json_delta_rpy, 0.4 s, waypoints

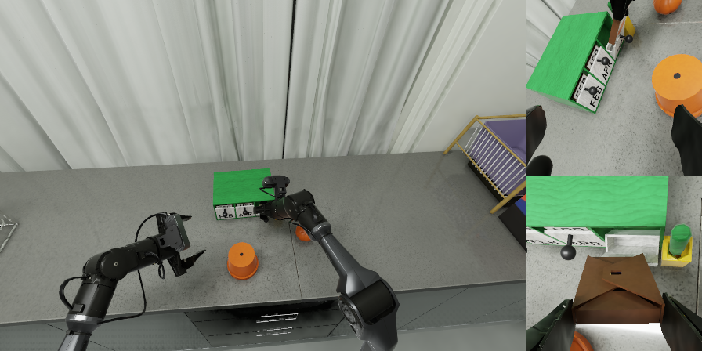R 428 -82 139, 47 29 -83, 15 -96 -25, 57. L 301 133 236, 58 -58 -58, -81 -32 -49, 86. Camera -50 -27 854, 66 -4 -75, -7 -100 0

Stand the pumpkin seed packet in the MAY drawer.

{"right": {"position": {"x": 7.5, "y": -5.8, "z": -7.8}, "rotation": {"roll": -3.0, "pitch": -1.5, "yaw": 1.1}, "grip": 0.47}, "left": {"position": {"x": 0.5, "y": -0.6, "z": -0.4}, "rotation": {"roll": -0.1, "pitch": 0.1, "yaw": -0.1}, "grip": 0.87}}
